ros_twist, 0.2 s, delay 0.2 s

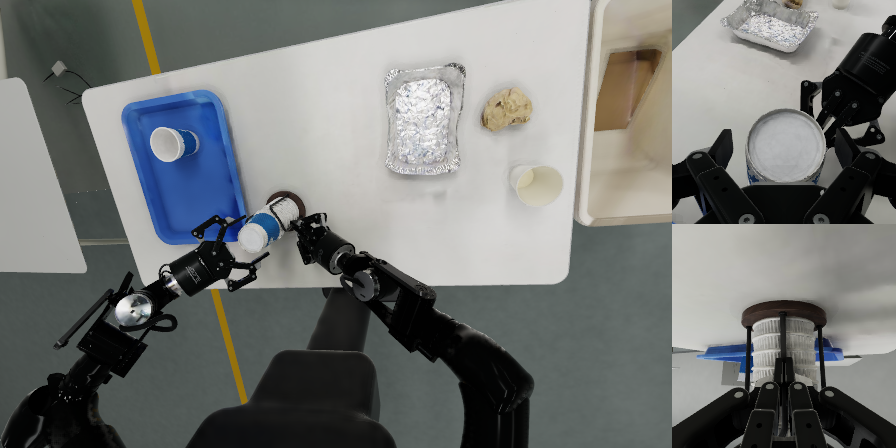R 278 102 70, 25 78 -58, -95 30 0, 6. L 294 142 187, 35 -70 -62, -89 -45 1, 85. Camera 502 -159 753, -30 22 -93, -6 -97 -22

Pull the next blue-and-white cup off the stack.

right_twist: {linear: {x: 0.002, y: 0.000, z: 0.001}, angular: {x: 0.00, y: 0.00, z: 0.00}}
right_gripper: {position: 0.000}
left_twist: {linear: {x: 0.000, y: 0.014, z: 0.005}, angular: {x: -0.04, y: -0.01, z: 0.00}}
left_gripper: {position: 0.060}
